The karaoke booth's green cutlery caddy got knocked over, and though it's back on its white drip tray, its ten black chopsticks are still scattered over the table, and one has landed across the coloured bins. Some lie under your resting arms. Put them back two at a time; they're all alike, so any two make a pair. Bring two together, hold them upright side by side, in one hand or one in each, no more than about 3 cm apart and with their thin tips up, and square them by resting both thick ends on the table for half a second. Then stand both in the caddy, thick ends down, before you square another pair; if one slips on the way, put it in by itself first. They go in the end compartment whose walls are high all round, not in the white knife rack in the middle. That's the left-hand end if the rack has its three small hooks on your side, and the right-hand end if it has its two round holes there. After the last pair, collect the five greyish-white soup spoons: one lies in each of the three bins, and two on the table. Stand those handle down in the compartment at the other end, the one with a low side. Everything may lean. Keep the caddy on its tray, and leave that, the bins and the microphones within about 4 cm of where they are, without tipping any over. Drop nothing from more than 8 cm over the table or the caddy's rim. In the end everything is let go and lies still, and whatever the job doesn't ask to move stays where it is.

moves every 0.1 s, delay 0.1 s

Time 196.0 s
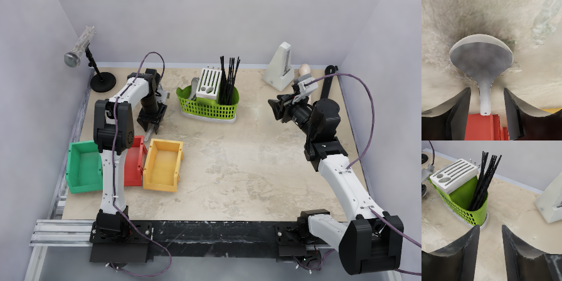C562 R553673382451510587587502549030 L443742391500600497596500472027

L499501504500501500474
L499501504500501500487
L499501502500501500487
L499501499499501500487
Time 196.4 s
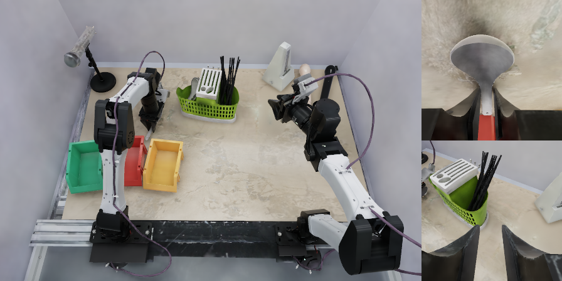C562 R553673382451510587587502549030 L443742393500600498596500472014

L499495497
L500488495
L500476496500500500490
L500465496502500500490
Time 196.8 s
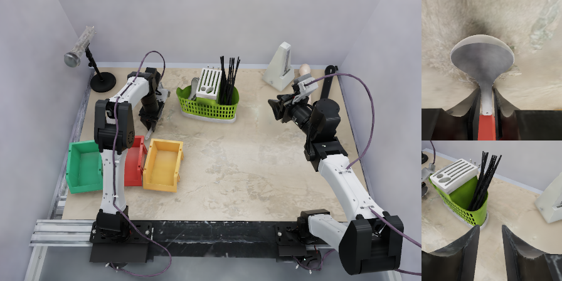C562 R553673382451510587587502549030 L443741393500600498596500471014

L500461498503500499490
L500460500504500499490
L500463501505500499490
L500469500505500499490
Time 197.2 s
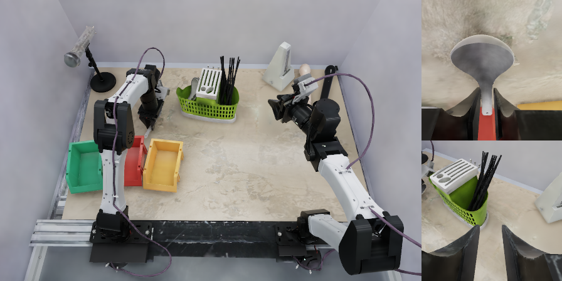C562 R553673382451510587587502549030 L443737393500600499596500471014

L500475498504500499490
L500478497
L500480497
L500481497
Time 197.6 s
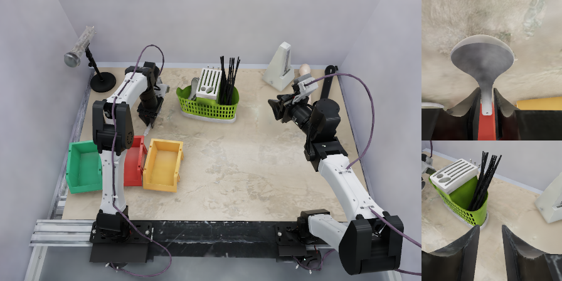C562 R553673382451510587587502549030 L443735393500600500596500470014

L500482497
L500488497
L500497497
L500504496
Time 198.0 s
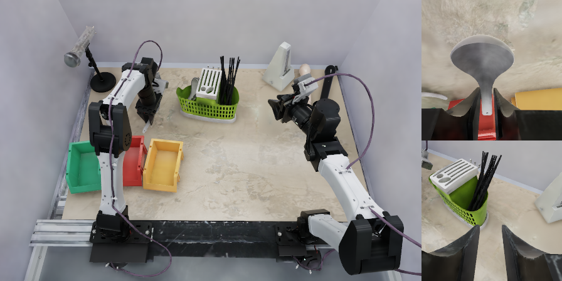C562 R553673382451510587587502549030 L443728394501600505596501470014

L500508496497500501490
L500507497
L500507499
L499506499
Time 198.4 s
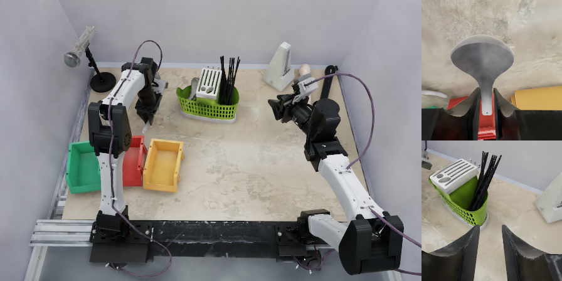C562 R553673382451510587587502549030 L443728393500600503596501470014

L499506500
L500506500
L500506500
L500506500
L500504500
hold
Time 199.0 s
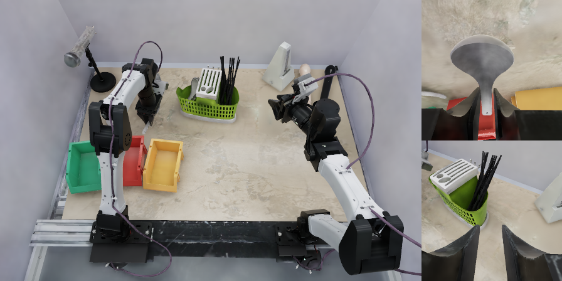C562 R553673382451510587587502549030 L443730393500600502596500470014

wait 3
L501495503502502497490
L501491504503504495490
L502482508506509491490
L502472511510512487490
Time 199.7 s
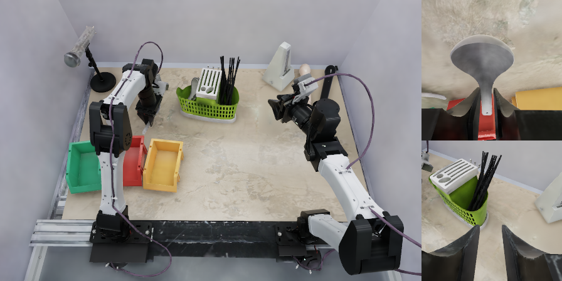C562 R553673382451510587587502549030 L443730393502600501595499468014

L501460516514515483490
L501449520519516480490
L505441523522516478490
L510439525524517477490
